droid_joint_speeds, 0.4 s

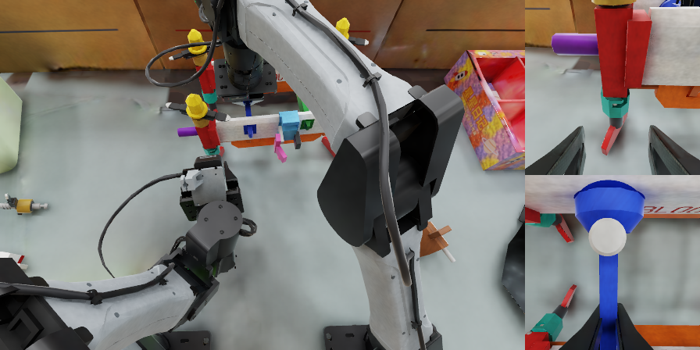R joints 29 131 132 -76 6 24, 443 28 149, 27 2 -96, 8 -100 0, 10. L joints -39 88 11 58 -45 -15, 312 99 99, 96 13 -23, 14 -99 1, 51. Camera 80 6 553, 43 -1 -90, -3 -100 0

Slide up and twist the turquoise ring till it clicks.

[0.01, -0.09, -0.18, 0.10, -0.01, 0.00, 0.60, 0.00, 0.00, 0.00, 0.00, 0.00, 0.00, 0.47]
